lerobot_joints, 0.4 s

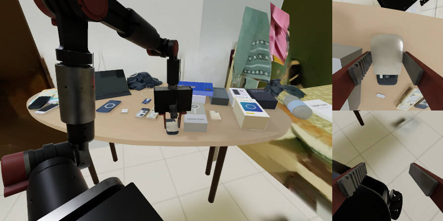R joints 84 -77 -104 -106 16 61 -7, 353 -216 -391, 54 25 -81, 40 -92 -2, 70. L joints -78 90 110 -98 -5 -72 -31, 437 392 33, -1 -1 -100, -80 61 0, 50. Torso joints 220. Base. Head 47 28. Camera 80 39 364, 60 65 -47, 74 -68 0
{"right_j1.pos": 83.7, "right_j2.pos": -77.5, "right_j3.pos": -104.1, "right_j4.pos": -106.1, "right_j5.pos": 15.9, "right_j6.pos": 60.8, "right_j7.pos": -7.3, "right_grip.pos": 100, "left_j1.pos": -78.2, "left_j2.pos": 90.3, "left_j3.pos": 110.5, "left_j4.pos": -98.2, "left_j5.pos": -4.9, "left_j6.pos": -71.7, "left_j7.pos": -31.1, "left_grip.pos": 71, "t1.pos": 220.1, "forward.pos": 0.0, "left.pos": 0.0, "turn_left.pos": 0.0, "pan.pos": 47.3, "tilt.pos": 27.9}

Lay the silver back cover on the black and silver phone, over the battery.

{"right_j1.pos": 83.7, "right_j2.pos": -77.5, "right_j3.pos": -104.1, "right_j4.pos": -106.1, "right_j5.pos": 15.9, "right_j6.pos": 60.8, "right_j7.pos": -7.3, "right_grip.pos": 100, "left_j1.pos": -77.4, "left_j2.pos": 89.7, "left_j3.pos": 110.8, "left_j4.pos": -98.0, "left_j5.pos": -4.9, "left_j6.pos": -71.0, "left_j7.pos": -30.9, "left_grip.pos": 63, "t1.pos": 220.1, "forward.pos": -0.1, "left.pos": 0.0, "turn_left.pos": 0.0, "pan.pos": 47.1, "tilt.pos": 27.9}
